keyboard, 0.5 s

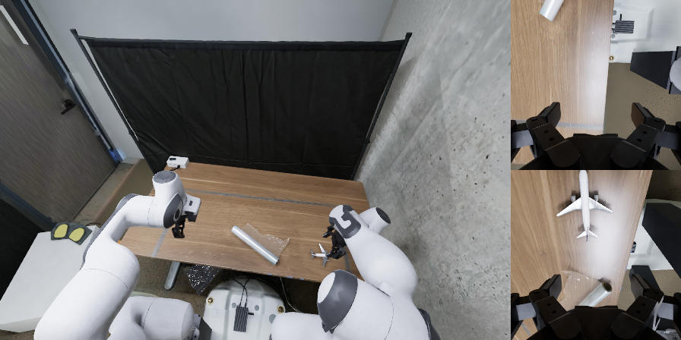R 365 958 424, -37 93 5, -7 2 -100, 85. L -279 836 448, -1 100 0, -7 0 -100, 85. Camera 1151, 2 72 69, 100 -3 0

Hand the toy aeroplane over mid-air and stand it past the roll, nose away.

R> d36 f39 w6 i1 j6
